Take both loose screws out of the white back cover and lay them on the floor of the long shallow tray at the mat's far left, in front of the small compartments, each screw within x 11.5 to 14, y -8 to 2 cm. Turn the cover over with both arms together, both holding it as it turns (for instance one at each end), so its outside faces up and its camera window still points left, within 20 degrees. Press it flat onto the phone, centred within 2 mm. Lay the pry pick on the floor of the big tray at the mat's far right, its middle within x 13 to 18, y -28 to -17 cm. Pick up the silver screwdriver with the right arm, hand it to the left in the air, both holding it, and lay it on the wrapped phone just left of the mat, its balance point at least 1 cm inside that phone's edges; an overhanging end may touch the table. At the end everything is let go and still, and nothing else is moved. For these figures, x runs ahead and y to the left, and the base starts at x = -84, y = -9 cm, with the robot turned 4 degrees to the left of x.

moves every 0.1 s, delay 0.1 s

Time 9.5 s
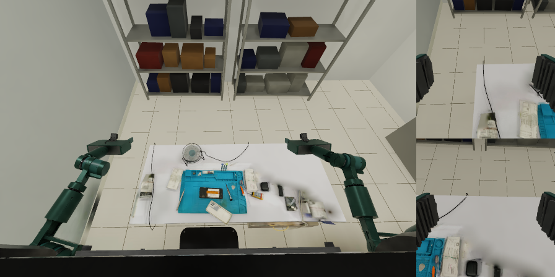C557 R615692377498568573600498504080e621641251 L389690378502565576600500497080e385641250 E500556

B518497499
B519497498
B519497498
B519497499
B519498499
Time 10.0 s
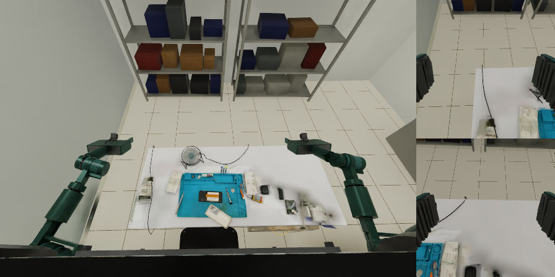C556 R613696376498568573600498505080e620645251 L387693376502565576600500498080e384645248 E500556

B518498499
B518498499
B518497499
B519497499
B519497499
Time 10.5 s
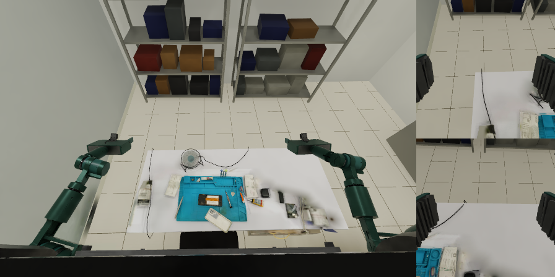C556 R612694372498568573600498504080e617643247 L386691374502565576600500497080e381643246 E500556

B519497498
B519497498
B518497499
B513498499
B508499499
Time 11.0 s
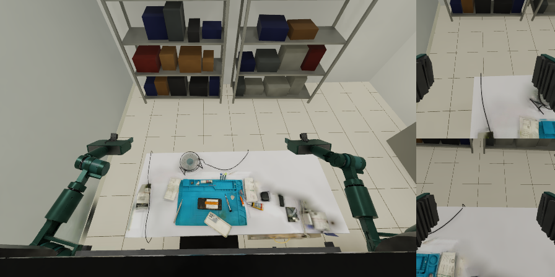C556 R612692379498568573600498504080e618641253 L386690380502565576600500498080e382641251 E500556

hold
hold
hold
hold
R497503498499498504500 L505502498499501500460
R493505497497496509500 L509505495498502501460
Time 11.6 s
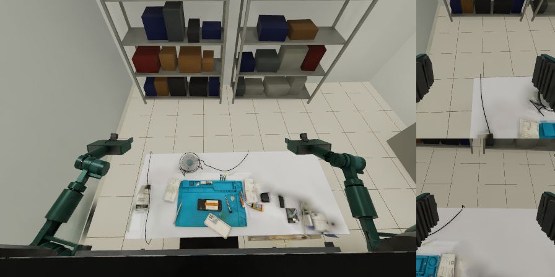C556 R611692378495568573600501505080e620641253 L386690378502565576600500498071e382641251 E500556

R492505496497495510500 L511506493498502501460
R495503498498497506500 L508504495498501500462
R496503498498497506500 L508504496498501500473
R494505497498496509500 L510505495498502501484
R493505497497496510500 L511506493498503501495
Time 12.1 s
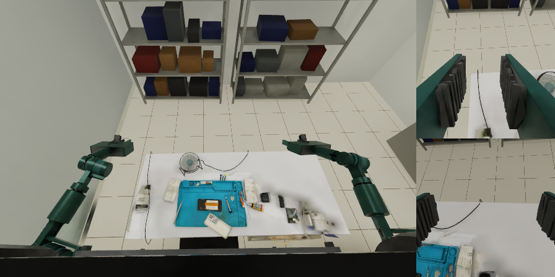C556 R608695377481570569598515512080e629639255 L391692376503568573600501495025e383641250 E500556

R495503497498497507500 L507504495
R495503498498497507500 L507504495498501500500
R493505497497496509500 L510505494498502500500
R493505497497495510500 L512506494498502501500
R495503498498497506500 L508505496
